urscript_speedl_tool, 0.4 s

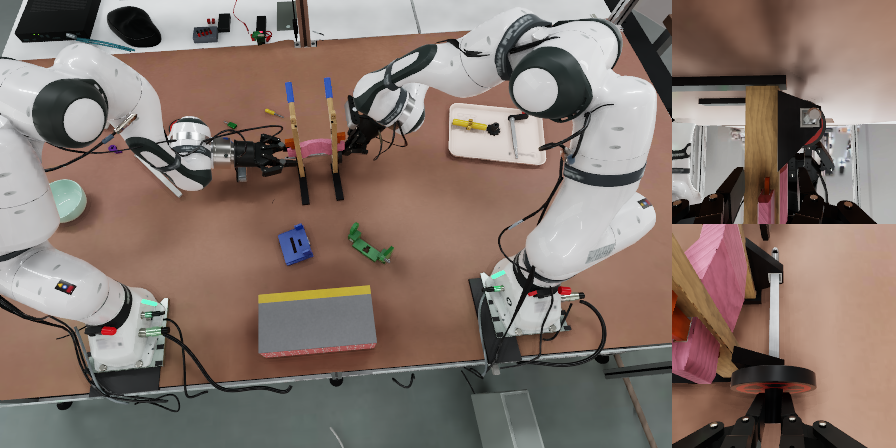R 21 1006 723, -52 85 -6, -14 -2 99, 17. L -139 957 666, 96 25 12, -13 0 99, 47. Camera 1050, -1 91 42, 100 1 0

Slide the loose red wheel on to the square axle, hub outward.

speedl(in_tool([0.000, 0.000, 0.000, 0.00, 0.00, 0.00]), a=5) # right
rq_move(255) # right
speedl(in_tool([0.003, 0.013, -0.109, -0.01, 0.30, -0.02]), a=5) # left
rq_move(1) # left
